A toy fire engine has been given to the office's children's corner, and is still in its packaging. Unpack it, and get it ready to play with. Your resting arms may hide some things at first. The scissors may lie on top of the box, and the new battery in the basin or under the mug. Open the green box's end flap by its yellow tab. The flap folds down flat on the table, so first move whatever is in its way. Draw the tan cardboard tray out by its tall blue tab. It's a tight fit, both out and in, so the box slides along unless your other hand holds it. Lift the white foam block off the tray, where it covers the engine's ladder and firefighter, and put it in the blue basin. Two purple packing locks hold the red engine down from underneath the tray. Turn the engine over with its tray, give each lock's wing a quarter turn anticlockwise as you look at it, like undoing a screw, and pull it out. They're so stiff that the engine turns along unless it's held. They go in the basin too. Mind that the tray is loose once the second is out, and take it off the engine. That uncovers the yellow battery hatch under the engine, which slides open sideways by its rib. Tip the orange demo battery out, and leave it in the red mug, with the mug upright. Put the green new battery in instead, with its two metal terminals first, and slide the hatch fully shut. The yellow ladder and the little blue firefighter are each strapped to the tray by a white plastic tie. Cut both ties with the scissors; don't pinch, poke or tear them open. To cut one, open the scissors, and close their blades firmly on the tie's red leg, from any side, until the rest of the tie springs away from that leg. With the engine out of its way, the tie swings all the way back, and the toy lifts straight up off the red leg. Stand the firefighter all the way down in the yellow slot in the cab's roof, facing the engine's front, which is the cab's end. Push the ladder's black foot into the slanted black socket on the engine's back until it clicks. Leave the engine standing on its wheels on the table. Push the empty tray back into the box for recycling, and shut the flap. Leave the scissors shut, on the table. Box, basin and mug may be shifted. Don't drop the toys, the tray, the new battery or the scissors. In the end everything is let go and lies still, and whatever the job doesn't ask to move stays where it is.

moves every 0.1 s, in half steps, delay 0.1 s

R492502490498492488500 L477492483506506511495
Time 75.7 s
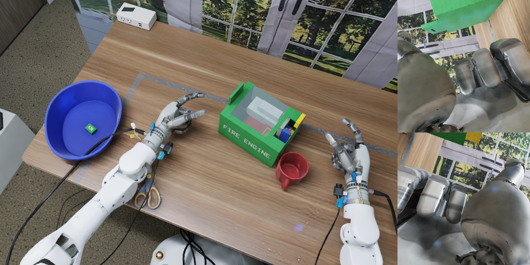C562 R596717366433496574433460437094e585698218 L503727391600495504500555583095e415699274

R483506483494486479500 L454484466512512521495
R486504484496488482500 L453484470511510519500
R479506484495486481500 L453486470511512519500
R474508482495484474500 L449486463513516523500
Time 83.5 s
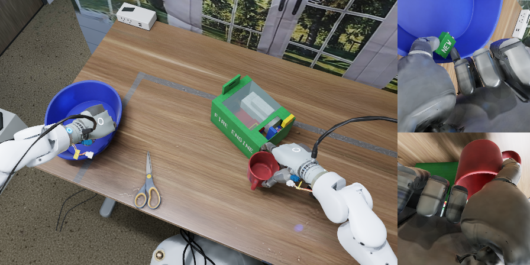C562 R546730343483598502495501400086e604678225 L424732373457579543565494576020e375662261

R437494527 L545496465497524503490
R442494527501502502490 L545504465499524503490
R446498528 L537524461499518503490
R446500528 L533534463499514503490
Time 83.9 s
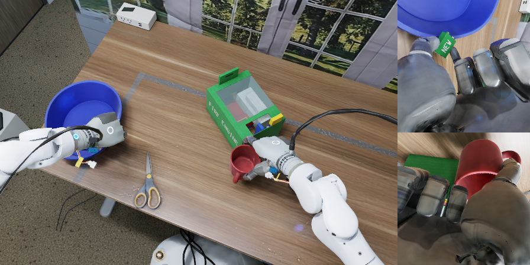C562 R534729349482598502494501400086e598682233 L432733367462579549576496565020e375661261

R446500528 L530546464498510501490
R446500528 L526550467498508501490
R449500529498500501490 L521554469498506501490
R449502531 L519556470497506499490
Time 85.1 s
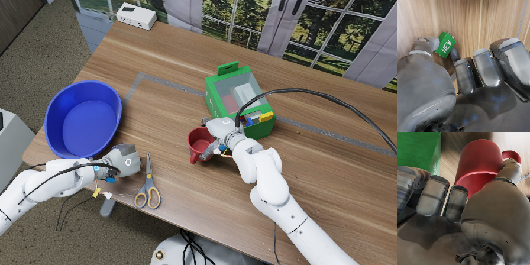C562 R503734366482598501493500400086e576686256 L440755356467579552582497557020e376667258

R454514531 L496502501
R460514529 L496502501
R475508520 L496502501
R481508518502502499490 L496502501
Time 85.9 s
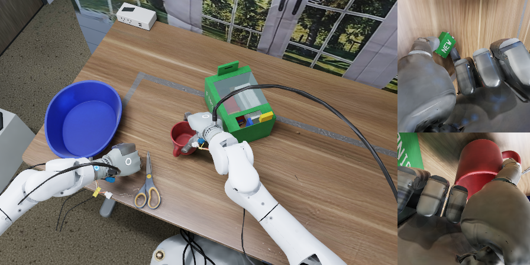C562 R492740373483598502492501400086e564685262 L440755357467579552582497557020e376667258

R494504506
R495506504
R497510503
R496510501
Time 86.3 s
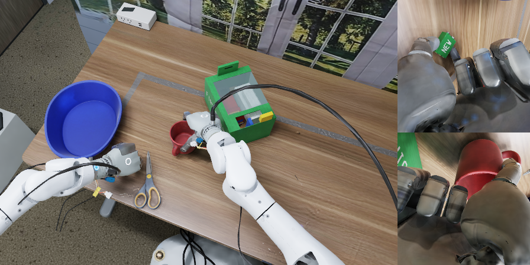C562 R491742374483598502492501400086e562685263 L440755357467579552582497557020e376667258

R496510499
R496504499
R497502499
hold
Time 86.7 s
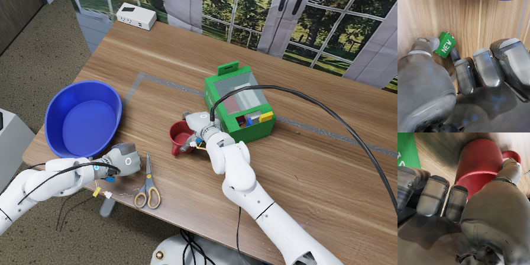C562 R491742375482598503492502400086e562685263 L440755357467579552582497558020e376667258

R499504498
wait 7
R499502498499500498514 L500500500500500500523
R499502498499500498511 L500500500500500500523
R499502498500500500510 L500500500500500500517
L503496501
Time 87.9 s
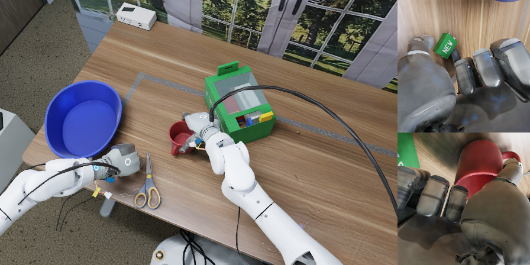C562 R490743374483598503492501400091e561685263 L440756356466579552582497558037e376667258

R501496502 L503496501
R501496502 L503496501
R503496503 L503496501
R507456502 L510454505
R510416503502502499500 L517412511
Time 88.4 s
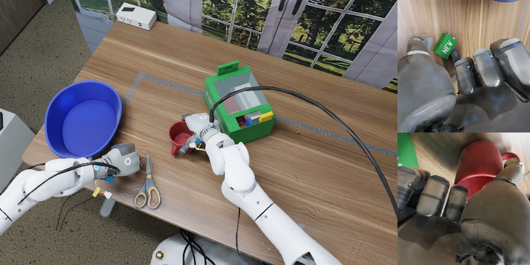C562 R491742373483599501492500400091e563685263 L440754356466579550581498558037e376666259

R517414511508504499496 L535410528506506500509
R525436510508504499500 L545434537507508502509
R531462504504504499500 L549454531505506502505
R532462507506504498495 L553456536507506502507
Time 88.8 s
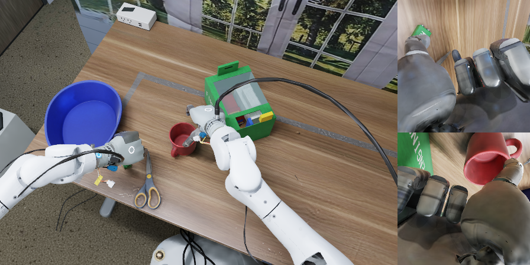C562 R496730374484599505489503401090e567684263 L446740362466577553583498556045e376663264

R535460509508506497495 L558458539506506500507
R532468507506506498500 L551464535504506501500e522520537
R532470507504506499500 L551466537506506500506e526530537
R538470510504508499500 L559466540506504498505
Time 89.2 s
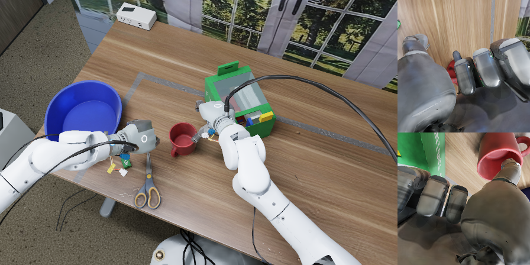C562 R502725375485599508485506401085e571683262 L456734368468576557585497552054e380664272

R533474509504506501500 L544472535
R535476509504506501491 L546474534504504501506
R542476510504510499491 L553474536504504501506
R531482508504508499500 L540478528
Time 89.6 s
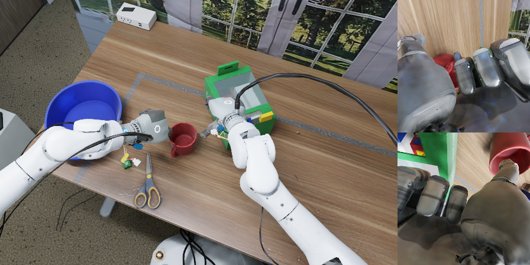C562 R510720377486598511479508402075e574682261 L465729374468574559586496551060e385667280

R531482508504506499500 L541478530506502498505
R544480510504510501500 L546480534504502501505
R559480515503514501491 L558476537504504499506
R556482514503512501491 L557474539506504500505
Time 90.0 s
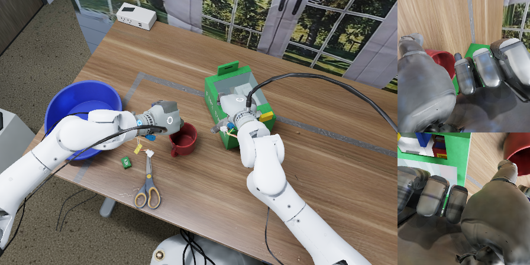C562 R518718378487598514473510404070e577682260 L474726380469572562587495549066e391671287

R554484515502512499493 L552476539506504500506
R554484515502514499500 L553478534504504499505
R554484515501514502494 L551478535504502501506
R557482518501514502500 L553478536504502501505
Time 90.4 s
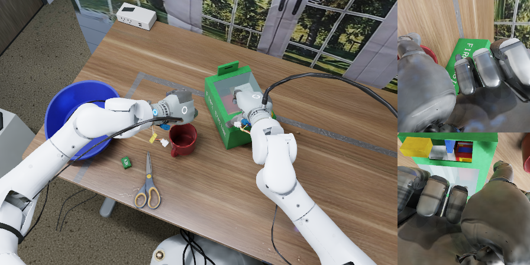C562 R528716381488598515465510407059e579681259 L483722387470570565588494547073e400673295

R557482518501514502500 L555478534504504499506
R557484518501514502500 L553478534504504501505
R559486517501514502500 L551478535504502501506
R559486517501514502500 L555480534504502501505
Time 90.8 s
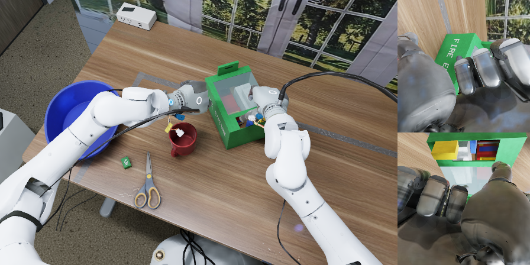C562 R539714384488598516456509411057e581680259 L493719393471568567589493545080e409674301

R559486517499514503500 L553480534504504501500
R559486517499516503500 L552480532504504501500
R562490518499516503500 L551480535504504501500
R559496517497516503500 L553480534504504501500
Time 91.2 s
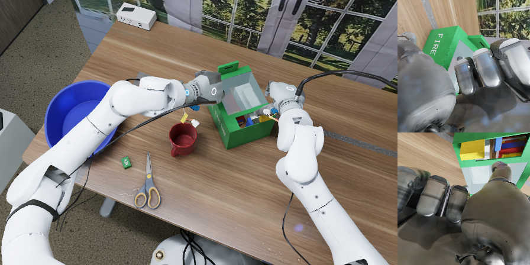C562 R550713386487598516447507415057e582678259 L503716400472566570590492543082e418673308

R557508518496516506500 L553480534504504501500
R551516518496516508500 L553480534504504501500
R531510510499510504500 L549484536503506501500
R512500504 L550484537503506501500
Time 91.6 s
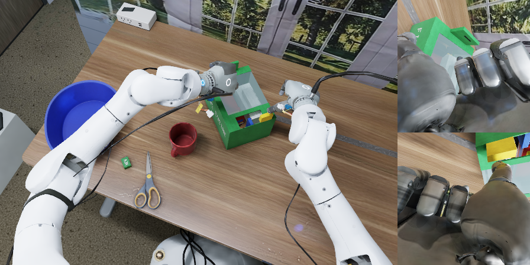C562 R560715389485598515439503421057e582678260 L513713407474564573591492540082e427670313

R501496502 L528488524
R501496502 L525490523503504501500
R501496502 L525494527
R499496503 L528494526503504501500
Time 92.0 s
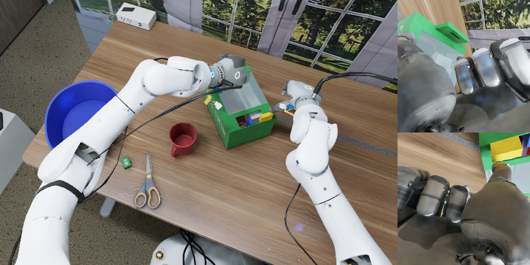C562 R560715389485598515439503421057e582678260 L519712412475562574592493537082e433666316

R499496503 L519494517
R499496503 L512496517500504500500
L511498519
L509498518501502502500
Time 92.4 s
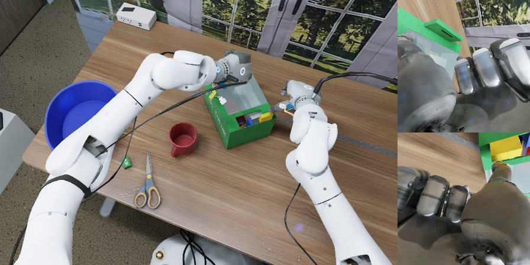C562 R560715389485598515439503421057e582678260 L522712415477562575594493535082e438663318

L509498514
L511498513500504500500
L512498515
L508498516503502501500
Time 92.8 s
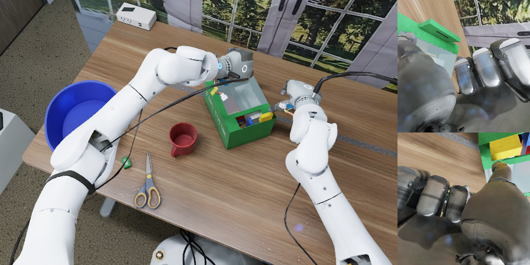C562 R560715389485598515439503421057e582678261 L523713418478562575594494533083e441660320

L508496510
L504496505
L503496503
L503496503
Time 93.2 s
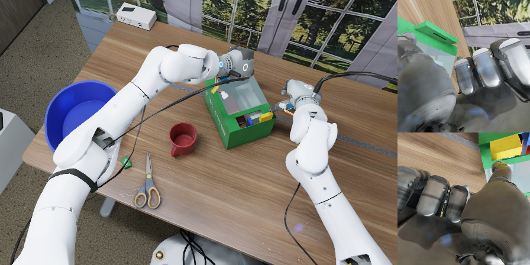C562 R560715389485598515439503421057e582678261 L524713419478561576594494532083e442659320

L503494503
L503494503
L503496503
L503496501
L503496501
L504496501
L504496501
L504496501
L504496501
L504496501
L503496501
L503496501
hold
L498508513
L493520528
L487526534
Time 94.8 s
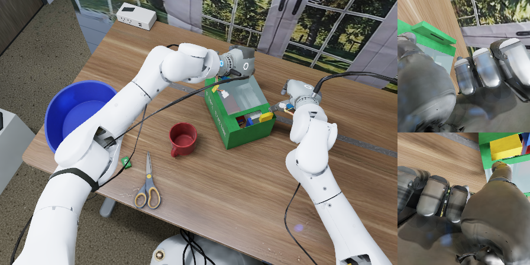C562 R560715389485598515439503421057e582678261 L524714421479561576595493532083e444658321

L485526535
L491514522498498501460
L494506508498498501460
L499498503500500500460
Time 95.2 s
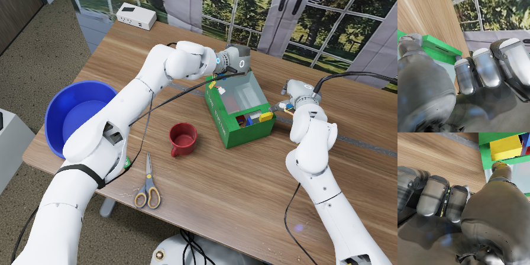C562 R560715389485598515439503421057e582678261 L522718426478562576594494532067e448656321

L499498503500500500460
L499498503500500500460
L493498498500492500490
L487498494502486499490
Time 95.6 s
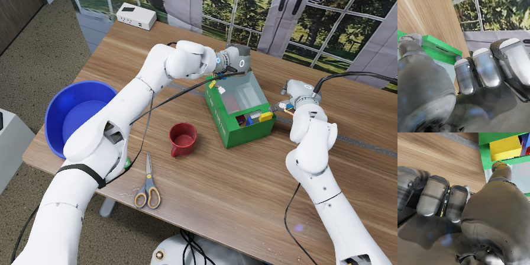C562 R560715389485598515439503421057e582678261 L522717426476562575594494534067e447657321

L482500485502478499490
L478500480500472500490
L476500475499468498490
L475500471501466497490
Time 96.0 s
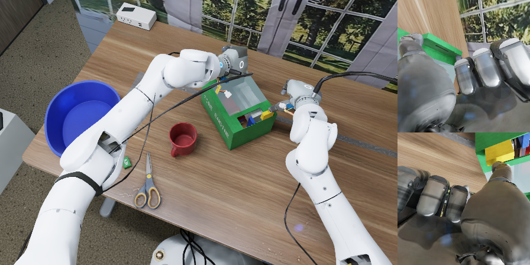C562 R560715389485598515439503421057e582678261 L517717422461561569585495552064e444664318

L478500469501466497490
L487502469499470496490
L497502474499480496460
L495502481499484498460
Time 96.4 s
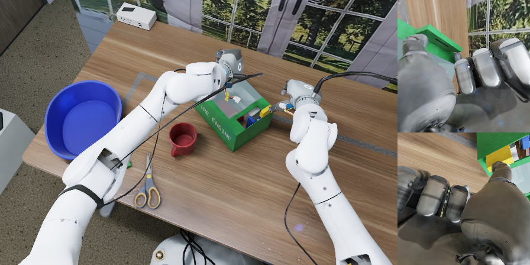C562 R560715389485598515439503421057e582678261 L513717417448561560572494569017e444672313

L490502484500484500485
L496500482499486498491
L498502484499488498500
L497500486500488500500
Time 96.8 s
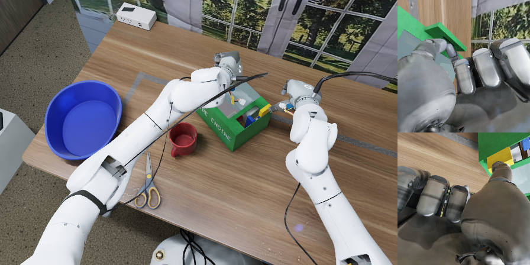C562 R560715389485598515439503421057e582678261 L511718414442562553564494576000e445676311

L495500487500488500500
L498500488501490497500
L500500494
L501502496e494496502
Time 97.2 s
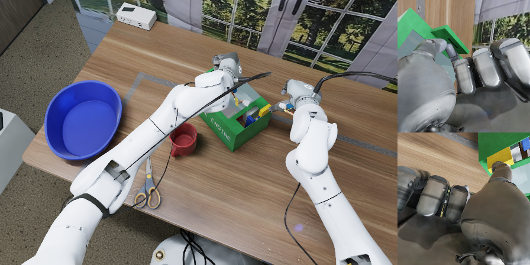C562 R560715389485598515439503421057e582678261 L510718412439562550559494581000e446677310

Le495494504
hold
L499496503
L499496503
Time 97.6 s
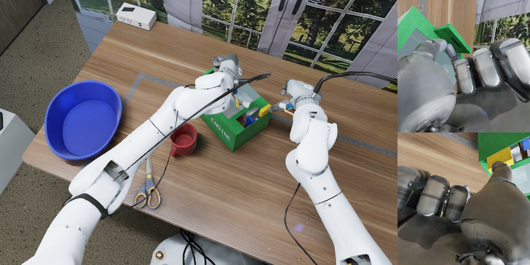C562 R560715389485598515439503421057e581678261 L510718412439562550559493581000e445677310

L499496503
L499496503
L499496503
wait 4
R492496494500508500500 L504476499497502499540
R481492490500516500500 L509454495496504495540
R466492489500516500500 L505448507491512486540
R464494489500516500500 L498460518486520479521
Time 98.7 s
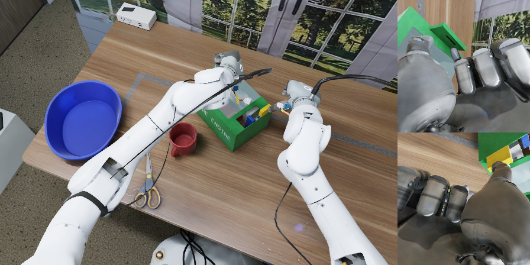C562 R558714388487598517432503427057e578678262 L513712411445567550563494577047e444674312

R468498488500516500500 L482472532484522478524
R466502489500516500500 L477480538484524478517
R471508491498514501500 L476490539484522478521
R478514493498512501500 L475498537481520477515
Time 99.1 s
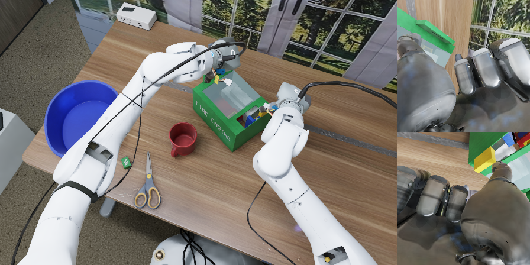C562 R552713386489598518423503436057e571679265 L511708417467580551575490565077e439665317

R492520496498508501500e465518498 L478510527480516473507
R495524498e467524491 L480518522479510471500
R497534492497502503500 L483532512482504481500
R500532494 L489536506488502490500
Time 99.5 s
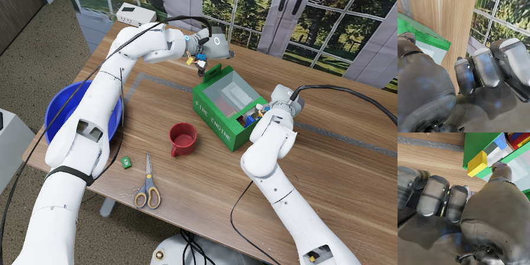C562 R551717386489598519421503439057e566681266 L508710422487590542578483560084e440655322

R499520498 L499530498493502492500
R497516499 L499526496
R499514498e480516492 L497522497
R499512496e478518491 L501522497
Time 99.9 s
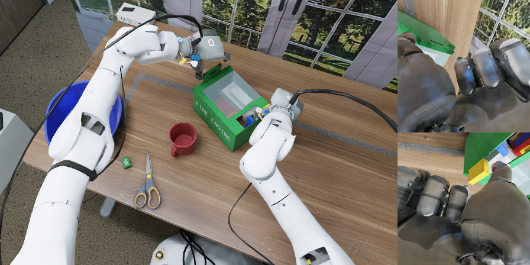C562 R551718386490598519421504439057e564683264 L508714422490591540578482560084e442651323

R498518494 L501522497
R501516496 L501522496
R499512498 L499518498
R499510498 L501514497
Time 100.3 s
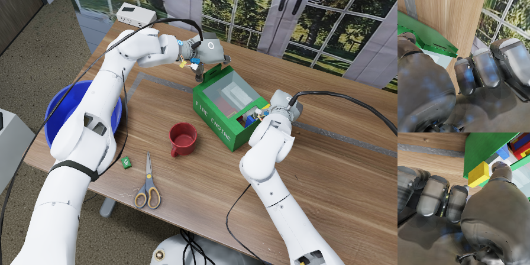C562 R551721386489598519421503439057e562685263 L508717422491591540578482560084e443651323

R499508498498502501460e486508497 L501512496498500501460
R499504498500502500460e486506497 L501504497498500501460
R497506497498500501467 L501504497498500501460
R499506496498500501467 L501504497498500501460
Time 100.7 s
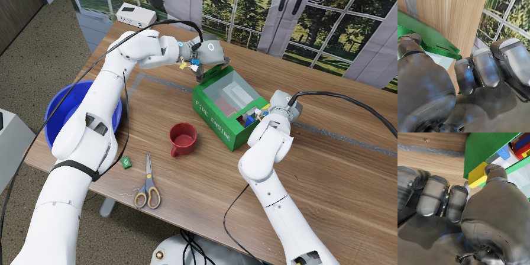C562 R551721386490598519420504440036e560685263 L508718422490591540578482560070e444651323

R499506496498500501467 L501504497498500501460
R499506496 L501504497
R499506496 L501504497
R497506497 L501504496
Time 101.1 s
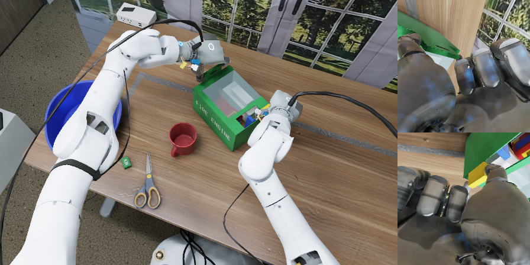C562 R551721386490598519420503440036e560685263 L508718422490591540578483560070e445650323

R497504499 L501504496e493506498
R499504498 L501504497
R499504498 L501506497
R499504498 L501504497
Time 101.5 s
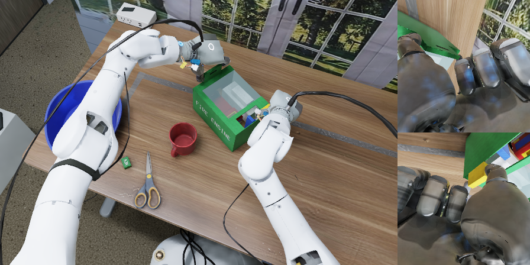C562 R551721386490598519420503440036e560685263 L508718422490591540578483560070e444650323

R499504498 L501504497
R499504498 L501504496
R499504498 L501504496e495508498
R499504498 L501504497
